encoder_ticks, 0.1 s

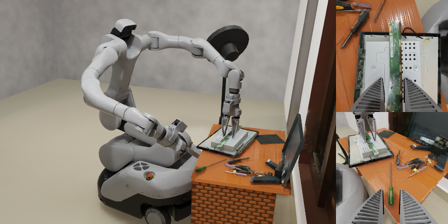R joints -38 -67 -41 -75 37 -7 63, 424 -271 108, 32 70 -64, 91 -42 0, 35. L joints -19 21 110 -59 -31 31 -63, 459 104 73, 0 -14 -99, -100 0 0, 44. Base. Camera 1047 -1579 847, -47 81 -34, 86 51 0
1613,1290,1583,1193,2467,1971,2765,35,1837,2292,3296,1376,1693,2401,1326,44,0,0,2048

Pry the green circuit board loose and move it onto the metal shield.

1613,1290,1583,1193,2467,1971,2765,36,1814,2312,3297,1334,1688,2419,1322,45,0,0,2048
